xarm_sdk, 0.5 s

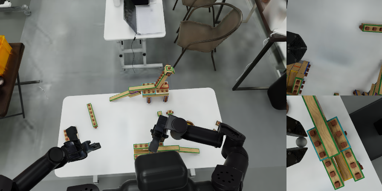R 333 -61 204, -1 0 -100, 43 90 0, 23. L 308 297 232, 27 -36 -89, 31 -84 44, 0. Camera 7 38 1464, 45 -2 -89, -7 -100 -1
right.set_servo_cartesian([333.3, -61.1, 204.0, -179.9, -0.4, 154.7])
right.set_gripper_position(190)
left.set_servo_cartesian([308.0, 297.5, 232.1, 153.9, -6.5, 23.6])
left.set_gripper_position(0)

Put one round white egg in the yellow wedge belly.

right.set_servo_cartesian([303.4, 3.9, 203.2, -180.1, -0.2, 168.9])
right.set_gripper_position(144)
left.set_servo_cartesian([307.8, 297.7, 232.1, 154.0, -6.5, 23.5])
